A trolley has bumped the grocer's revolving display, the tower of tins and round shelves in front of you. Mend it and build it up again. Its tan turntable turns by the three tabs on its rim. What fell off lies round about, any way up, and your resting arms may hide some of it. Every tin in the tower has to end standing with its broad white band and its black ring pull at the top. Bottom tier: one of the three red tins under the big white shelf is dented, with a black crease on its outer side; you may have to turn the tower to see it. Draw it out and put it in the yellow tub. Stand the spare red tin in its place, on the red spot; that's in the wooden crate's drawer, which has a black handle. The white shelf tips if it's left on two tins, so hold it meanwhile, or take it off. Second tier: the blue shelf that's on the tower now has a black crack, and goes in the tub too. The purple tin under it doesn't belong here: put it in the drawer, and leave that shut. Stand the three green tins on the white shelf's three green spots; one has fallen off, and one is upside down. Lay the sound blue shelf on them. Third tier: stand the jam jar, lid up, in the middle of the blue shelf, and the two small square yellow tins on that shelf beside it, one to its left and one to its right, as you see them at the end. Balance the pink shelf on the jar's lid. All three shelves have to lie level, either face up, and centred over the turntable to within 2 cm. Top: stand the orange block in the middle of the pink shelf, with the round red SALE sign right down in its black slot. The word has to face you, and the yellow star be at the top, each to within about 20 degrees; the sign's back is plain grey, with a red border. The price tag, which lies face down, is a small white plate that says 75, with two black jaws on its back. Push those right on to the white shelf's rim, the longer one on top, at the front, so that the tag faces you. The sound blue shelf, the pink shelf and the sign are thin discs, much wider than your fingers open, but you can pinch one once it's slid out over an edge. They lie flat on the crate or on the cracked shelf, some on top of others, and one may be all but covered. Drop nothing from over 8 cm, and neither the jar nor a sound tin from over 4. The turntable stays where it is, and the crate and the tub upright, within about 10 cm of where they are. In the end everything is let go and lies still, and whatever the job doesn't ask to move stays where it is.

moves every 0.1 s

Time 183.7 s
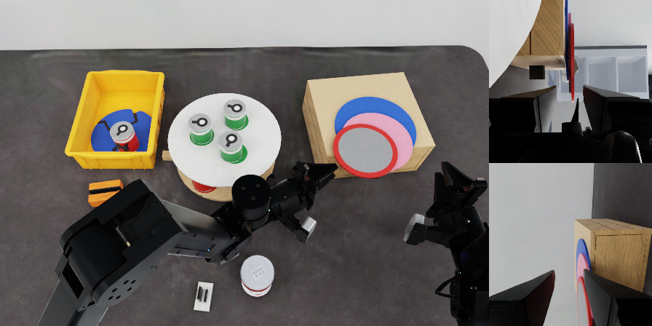C559 R588648337500509600500600491030 L541656342586501550501400500028

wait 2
L505499504
L510498507
L511500508
L507503504
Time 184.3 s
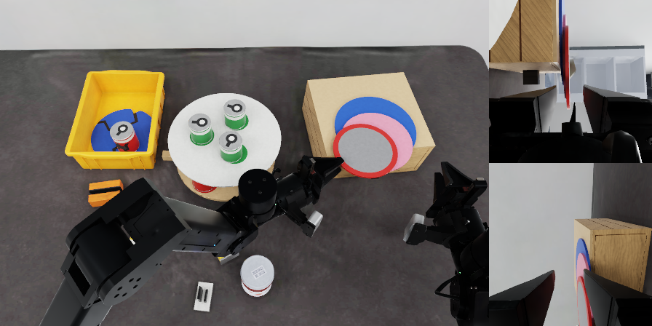C559 R588649337500509600500600491030 L545655344586500550500400499028

L506504503
L506503503
L507502503
L507502503
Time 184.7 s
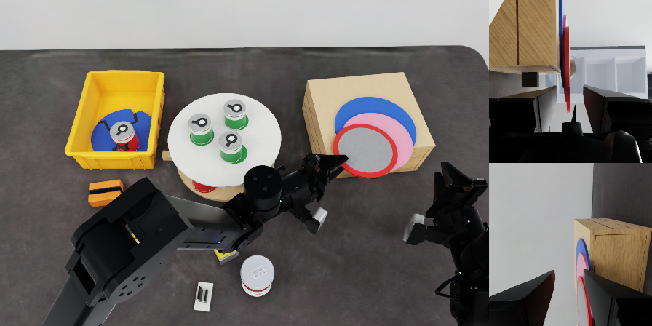C559 R588649337500509600500600491030 L547655346587500550500400499028

L507502504
L506503503
L503503502499499500473
L501503500498499500473
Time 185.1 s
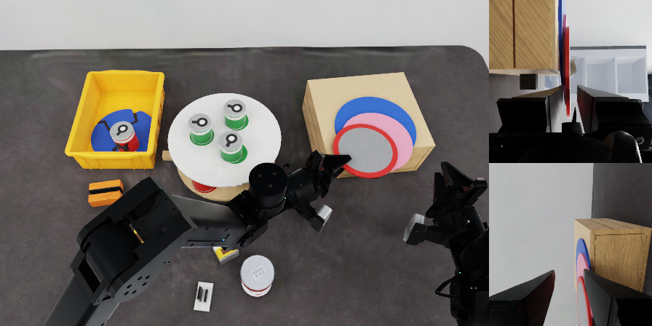C559 R588649337500509600500600491030 L549655347587500550500400500009

L500502500499499501487
hold
hold
hold
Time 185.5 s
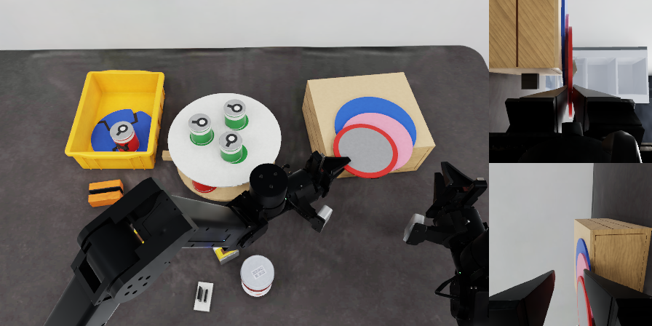C559 R588649337500509600500600491030 L549655346586501550501400501004

hold
hold
hold
hold
